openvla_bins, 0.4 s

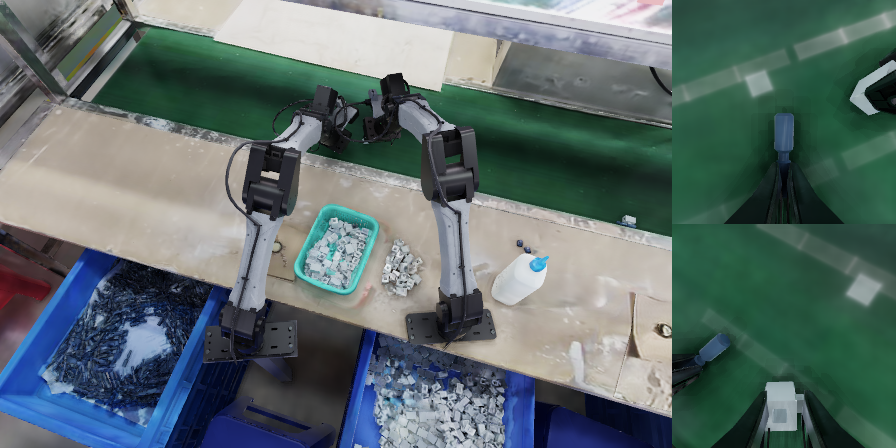R 98 -256 1112, -35 8 93, 92 -16 36, 20. L 18 -244 1120, 38 0 93, 79 52 -32, 7. Camera 889, 0 -46 -89

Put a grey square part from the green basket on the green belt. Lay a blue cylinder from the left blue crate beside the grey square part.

128 128 128 128 128 127 0 127 128 128 128 128 128 0
